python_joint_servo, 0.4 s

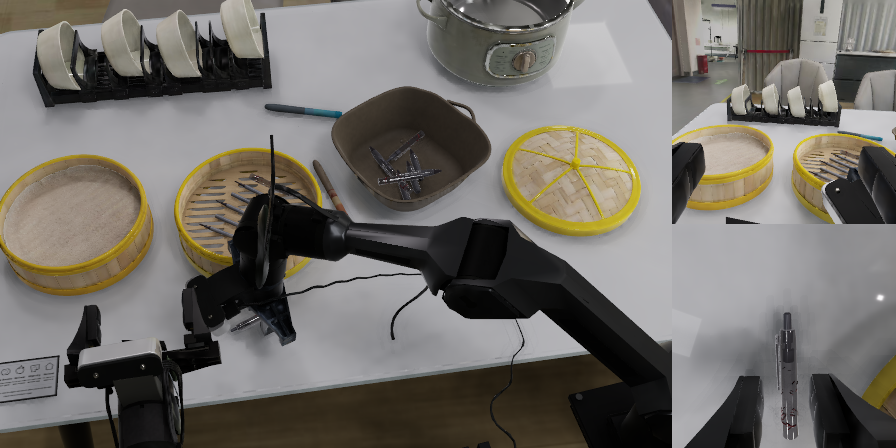R joints 59 143 -127 -2 68 -44, 262 158 17, 5 9 -99, 94 34 8, 23. L joints -3 3 0 2 3 -6, 182 290 202, 100 0 2, 0 -100 1, 90. Camera -298 165 966, 59 -12 -80, -18 -98 1
right.servo_j([1.021, 2.496, -2.224, -0.041, 1.184, -0.773])
right.gripper.move(0.023)
left.servo_j([-0.051, 0.051, 0.001, 0.040, 0.056, -0.110])
left.gripper.move(0.090)

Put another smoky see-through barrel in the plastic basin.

right.servo_j([1.021, 2.504, -2.232, -0.041, 1.185, -0.784])
right.gripper.move(0.020)
